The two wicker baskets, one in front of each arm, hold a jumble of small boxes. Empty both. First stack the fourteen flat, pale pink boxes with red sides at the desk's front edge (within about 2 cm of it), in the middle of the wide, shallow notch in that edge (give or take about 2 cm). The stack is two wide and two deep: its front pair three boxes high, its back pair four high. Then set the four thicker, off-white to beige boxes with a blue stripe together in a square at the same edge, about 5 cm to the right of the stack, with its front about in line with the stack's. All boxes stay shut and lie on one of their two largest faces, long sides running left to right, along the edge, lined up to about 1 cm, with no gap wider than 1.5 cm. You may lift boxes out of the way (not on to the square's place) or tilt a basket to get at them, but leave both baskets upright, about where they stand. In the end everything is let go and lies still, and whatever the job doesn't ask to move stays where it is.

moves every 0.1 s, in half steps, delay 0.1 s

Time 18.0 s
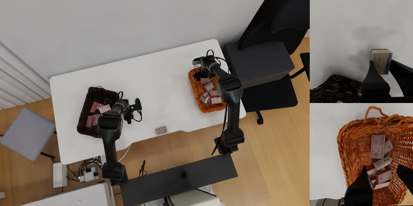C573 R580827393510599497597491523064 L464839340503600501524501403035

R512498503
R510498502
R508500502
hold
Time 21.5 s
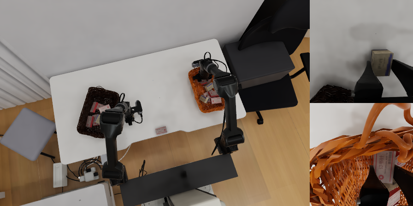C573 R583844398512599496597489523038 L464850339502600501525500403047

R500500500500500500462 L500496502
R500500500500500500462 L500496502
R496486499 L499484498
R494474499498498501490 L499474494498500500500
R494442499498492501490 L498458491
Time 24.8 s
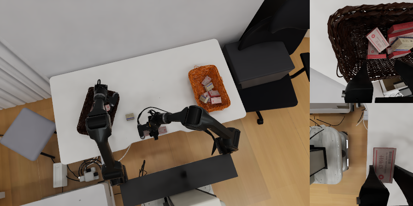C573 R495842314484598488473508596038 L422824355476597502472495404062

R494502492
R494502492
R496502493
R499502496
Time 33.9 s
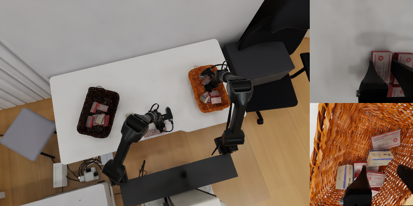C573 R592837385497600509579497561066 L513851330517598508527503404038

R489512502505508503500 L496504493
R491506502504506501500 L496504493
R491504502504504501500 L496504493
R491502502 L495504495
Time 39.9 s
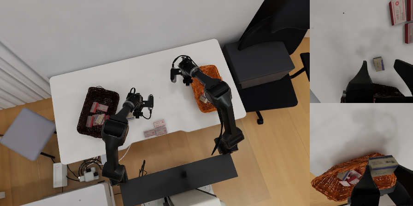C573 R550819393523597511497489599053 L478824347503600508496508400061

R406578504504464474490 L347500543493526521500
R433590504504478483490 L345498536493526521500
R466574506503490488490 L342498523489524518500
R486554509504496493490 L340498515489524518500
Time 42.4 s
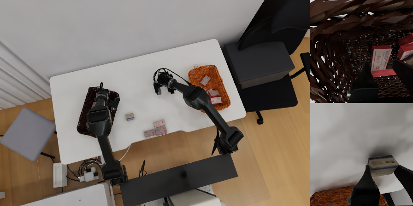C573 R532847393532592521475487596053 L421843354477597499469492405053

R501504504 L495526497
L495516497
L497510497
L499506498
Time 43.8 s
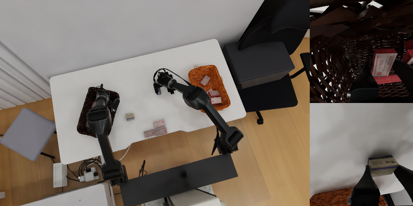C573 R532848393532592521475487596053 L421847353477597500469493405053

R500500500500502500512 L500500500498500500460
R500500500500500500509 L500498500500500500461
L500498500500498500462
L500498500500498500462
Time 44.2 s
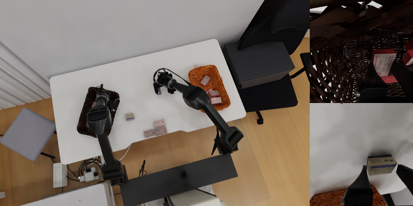C573 R531848393532592521475487596064 L421847353477597500469493405038

L500498500500500500462
R503492495 L504486499
R504484493498500500500 L509474498498500500490
R504470493498502500500 L520438495498496500490
R504458493 L529404493500490498490
R516424494504530509500 L557376487505482497490
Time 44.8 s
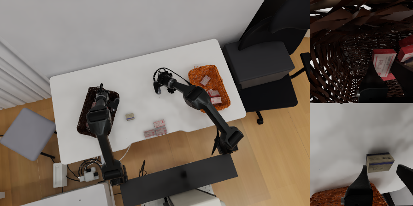C573 R531845394531593522475485596064 L421842353476597498471491405038

R531396489508556518500 L580366476506474493490
R547394493512580526500 L618396463506466493490
R556410497515590530500 L643430452506462493490
R568444498513592530500 L660474444506460493490
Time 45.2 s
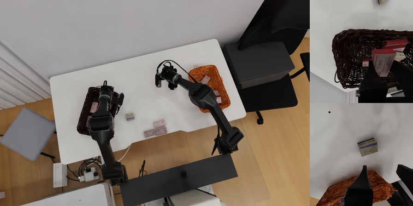C573 R535829395526594521505477597064 L434822350478597499484495401038

R573470497513592530500 L663500439508460494490
R574492501513592532500 L658530442507462496490
R571502503515592532500 L652548449509466496490
R572508501515594532500 L645568455509470496490
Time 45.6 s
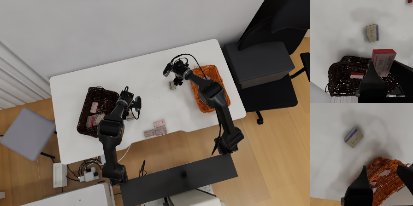C573 R548823395521596517556474579064 L460823340479598496504497400038

R572510499515594530500 L639586453507472498490
R571510497515594530500 L624590448504476499490
R571508495515592530500 L612586445504478499490
R570508490513592530500 L581564454502486499490
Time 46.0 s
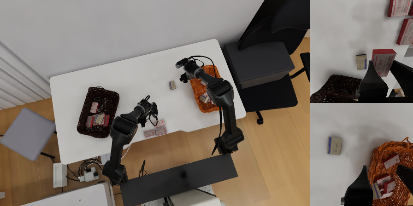C573 R560824396516597516588479543064 L480835333479598496517500402038

R571506488513594530500 L556546464502490499490
R570506484513594530500 L529524480
R568506482514594528500 L514512491
R562504480512586526500 L509504496
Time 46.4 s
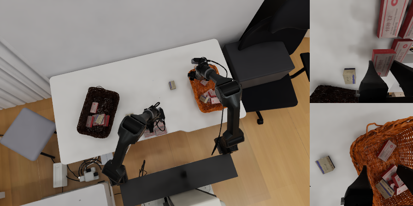C573 R574826394510598518599493485064 L490844326479598495524501403038

R559504479512580526500 L507502498
R546502480509562521500 L506502499
R533502483506546516500 L504502499
R515500489502526509500 L504502499
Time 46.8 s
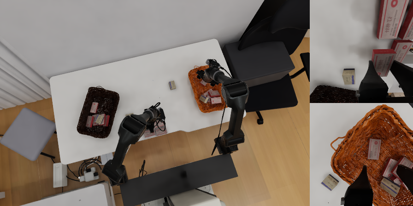C573 R583826391507597521584506446064 L490844326479598495525501403038

R506500491501514504500
R502500492500506502500
R499500494
R499500494
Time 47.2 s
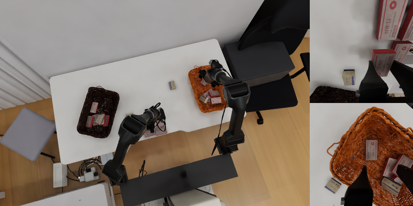C573 R585826390506597522579509440064 L491844326480598496525501403038

R499500494
R499502494
R499502494
hold
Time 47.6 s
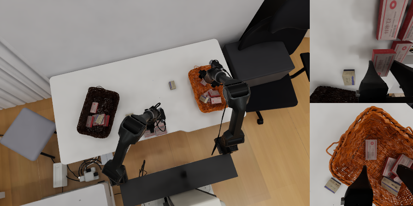C573 R585826390506597522579508439064 L491844326480598496525501403038

hold
hold
hold
R502514507493500502500 L499510498501500502490
R505530514485500503500 L499522498
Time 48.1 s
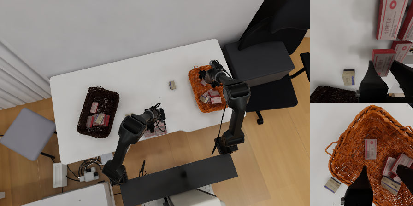C573 R585826389506598521579509439064 L491844326480598496525501403038

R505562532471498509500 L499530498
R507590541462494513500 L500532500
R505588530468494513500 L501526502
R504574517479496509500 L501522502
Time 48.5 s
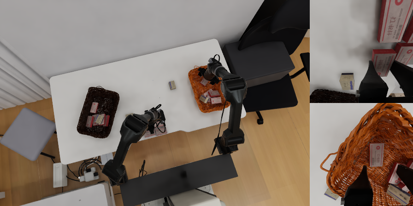C573 R585836396500600510578506438064 L490849325478598496524502403038

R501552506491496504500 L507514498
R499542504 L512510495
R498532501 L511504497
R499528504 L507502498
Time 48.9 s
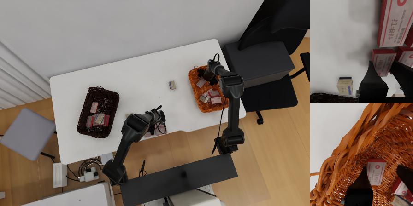C573 R585845396498600503578504438064 L491852324478598496524502403038

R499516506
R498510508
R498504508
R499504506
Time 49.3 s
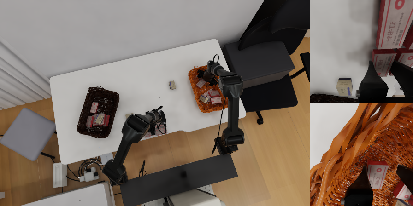C573 R585847396498600502578503438064 L492852324479598497525502403038

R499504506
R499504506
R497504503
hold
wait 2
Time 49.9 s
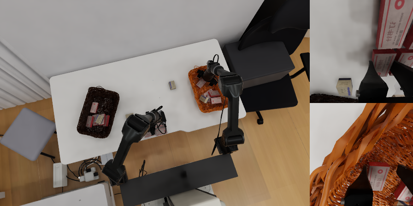C573 R585848397497600503579504439064 L492852324479598497524502403038

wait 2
R496498499500502500500
R493494496
R485492492500508500500
R476492488500510500500
R475494486500512500500
R477498484500510500500
R483500484500508500500
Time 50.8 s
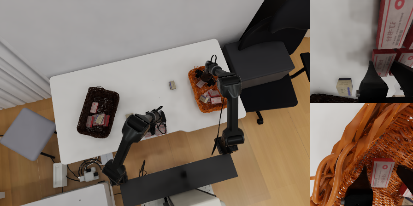C573 R582848396497600503576504435064 L492852324479598497524502403038

R489500487498506500500
R494500490
R498498491
R500498492
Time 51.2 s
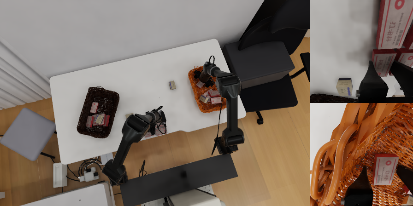C573 R580848395497600503574504433064 L492852324479598497524502403038

R500498492
R500498492
R500498492
R502498492
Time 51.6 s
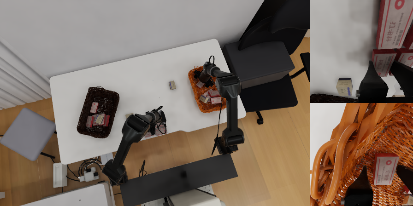C573 R580848395497600503574504433064 L492852324479598497524502403038

R503498495
R503498497
hold
hold
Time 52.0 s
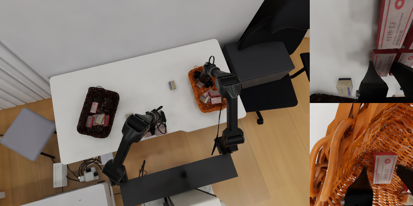C573 R580848394497600503574504433064 L492852324479598497524502403038

hold
R502500500500500500460 L500500500500502500514
R500500500500500500460 L500500500500502500505
R500500500500500500460
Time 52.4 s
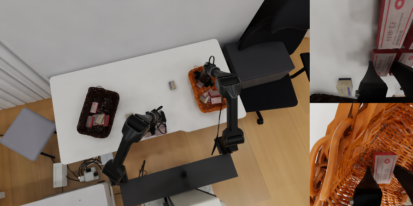C573 R580848394497600503574504433044 L492852324479598497524502403042

R500500500500500500462
R500500500500500500462
R500500500500500500462
hold
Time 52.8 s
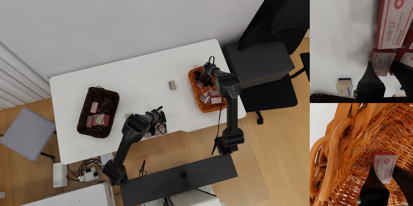C573 R580848394497600503574504433038 L492852324479598497524502403043

R500488498 L499490498
R503476497 L497482495498500501500
R502442500498490500490 L497464497
R504416501499480498490 L496446499
R493384496497456497490 L472408504496504499500
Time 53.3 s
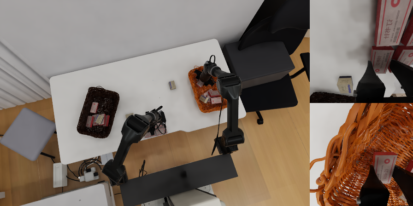C573 R580842394497600503575504434038 L491849324478597497523502403043

R483362496499436498490 L449378506495510497500
R443392480499418498490 L410376513491516494500
R408432465499408496490 L383390517491518494500
R375486447499404496490 L358430519491522494540
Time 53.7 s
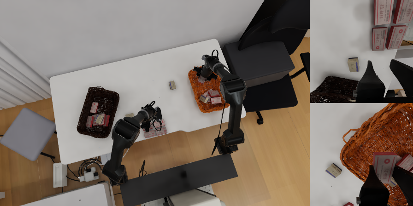C573 R575823393498600502593503463038 L483831327480598497515500401043

R363518436499404496490 L345462520493522494540
R365532422497404495490 L338484516495524495535
R370536417499406498490 L338494514498524493516
R377540406499404498490 L338498516499522494505
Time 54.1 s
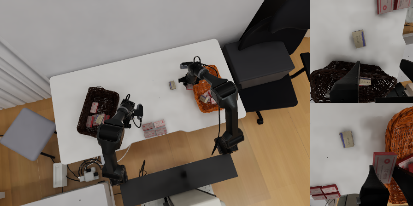C573 R553824381500600499599501517038 L456825329482598494503495400089

R382542399499404498490 L339500519501522494500
R391542389499404498490 L339504520503520497500
R396540384500404498490 L338506524502520499500
R407538376500402498490 L347508518502516499500
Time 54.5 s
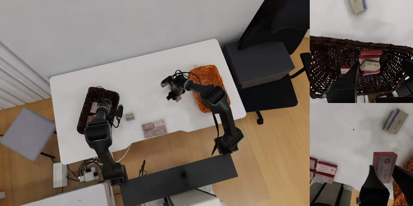C573 R533830364502600498576500565038 L429826331485599496490494401092

R414538372500402500490 L357506511502514500500
R426536365498400500490 L392504505502508500500
R435536361498402500490 L421502501
R451534364499406498490 L456500504
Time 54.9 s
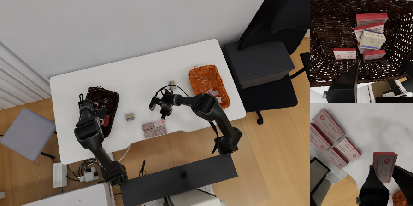C573 R519835342503600498530501595038 L408828331485599496483494402092

R459532371500412500490 L480498507
R473526399500432500490 L492496508
R482520423500448500490 L496496509
R491514459500472500490 L496496507
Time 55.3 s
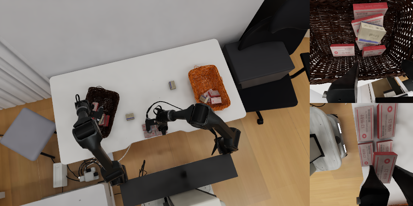C573 R513838322504600499485502599038 L405828331485599497481494402092

R496510483500486500490 L496496507
R499510496 L497496505
R500510498 L497498503
R500510498
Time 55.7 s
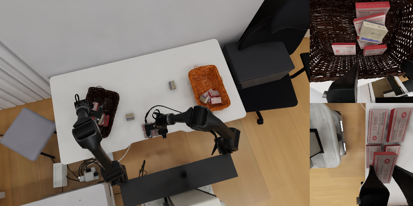C573 R512839318504600500477502597038 L404828332485599498483495402092

R499508498
R500506498
hold
hold
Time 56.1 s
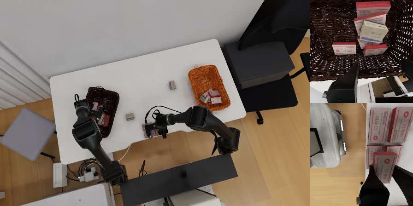C573 R512840318505600499476502597038 L404828332485599498483495402092

hold
hold
hold
R498514500 L502502519499502504487
R497526497 L506504536498502508487
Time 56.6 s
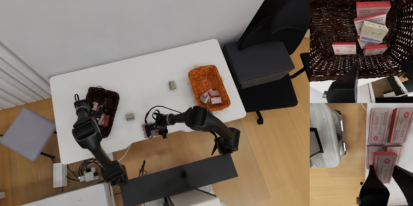C573 R512840318504600499475502597038 L404828333485599498483495402089

R496534499 L513508573497502514493
R494532501 L522512602497504520500
R493524502 L528530606499504522500
R493520504 L531546594501502521500
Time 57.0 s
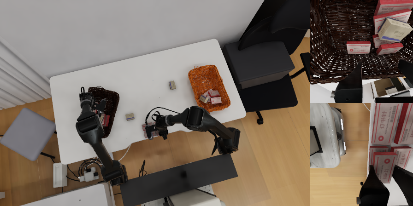C573 R513846317506600499474502597038 L406831346478598498482494402079

R491510504 L515554555501500513500
R490504506 L501554523501500506500
R490498506 L492542506
R490498506 L488532505
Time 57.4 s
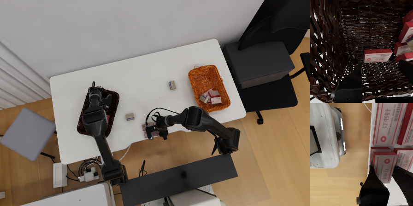C573 R513848317506600499474502597038 L410840354473596498481492402079

R490498506 L490516506
R490498506 L492504506
R493498504 L494498507
R495498505 L495498505
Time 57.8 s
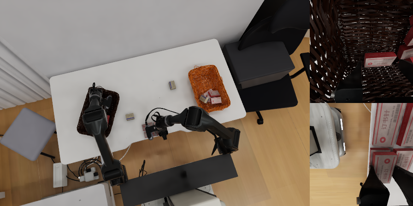C573 R513848317505600499474502597038 L409843354473596498481492402079

R497498503 L495498505
L495496505
L497498503
hold
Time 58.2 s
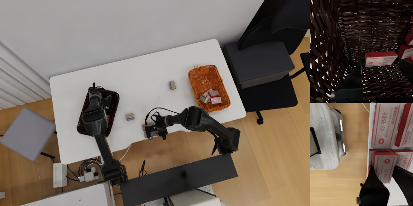C573 R512848318505600499475502597038 L408843355472596498481493402079

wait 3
L498502500
L496504499
L492510500
L490516500
